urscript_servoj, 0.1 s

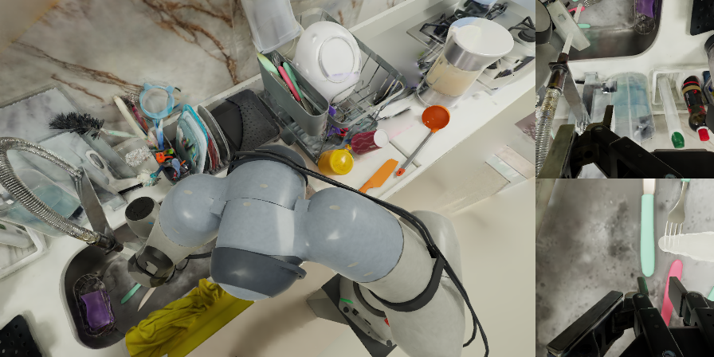R joints 40 50 3 -104 17 157 93, 463 142 92, -5 17 -98, 92 39 2, 27. L joints 5 -63 5 -159 2 125 9, 346 352 594, 48 2 -88, 2 100 3, 87. Camera 131 -47 1014, 36 -26 -90, -58 -81 0
servoj([0.6895, 0.8739, 0.0513, -1.8189, 0.2982, 2.7478, 1.6181]) # right
rq_move(176) # right
servoj([0.0796, -1.1045, 0.0952, -2.7698, 0.0336, 2.1762, 0.1566]) # left
rq_move(2) # left

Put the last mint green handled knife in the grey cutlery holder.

servoj([0.7010, 0.9025, 0.0414, -1.7912, 0.2929, 2.7390, 1.6186]) # right
rq_move(177) # right
rq_move(1) # left
